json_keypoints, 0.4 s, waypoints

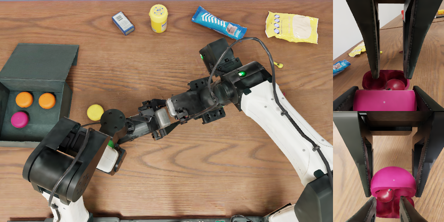R 294 -30 163, 5 47 -88, 91 34 23, 23. L 298 -10 138, 36 -93 -2, -91 -35 -23, 49. Camera 31 31 906, 33 -1 -94, -1 -100 1
{"right": {"points": [288.6, -86.0, 268.7, 275.0, -37.2, 157.9, 313.7, -22.8, 167.6]}, "left": {"points": [254.3, 101.9, 140.3, 266.8, -21.9, 130.0, 329.5, 2.4, 145.6]}}

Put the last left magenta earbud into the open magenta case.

{"right": {"points": [294.9, -135.1, 296.0, 282.3, -68.5, 194.6, 322.4, -57.3, 206.2]}, "left": {"points": [254.2, 101.9, 140.3, 271.8, -19.9, 131.2, 324.4, 0.4, 144.3]}}
